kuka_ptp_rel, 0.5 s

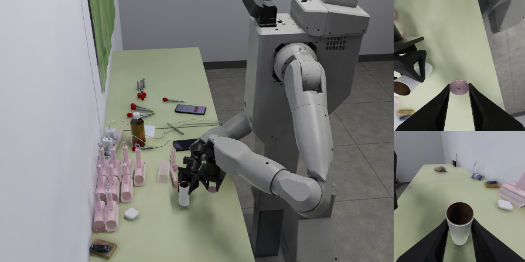R joints 6 -9 34 94 4 -5 33, 420 173 86, 37 90 -23, 93 -38 0, 41. L joints 9 62 -45 -129 -39 29 83, 310 219 130, -1 -2 -100, -90 43 0, 38. Camera 516 1581 1347, -9 -82 -56, -99 10 0

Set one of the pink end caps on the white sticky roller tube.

R: PTP_REL {A1 0.07, A2 0.22, A3 0.00, A4 -1.95, A5 0.05, A6 1.51, A7 -0.35}
R: GRIP(54.1)
L: PTP_REL {A1 1.67, A2 3.54, A3 3.22, A4 1.89, A5 5.73, A6 -2.37, A7 -1.15}
L: GRIP(33.2)
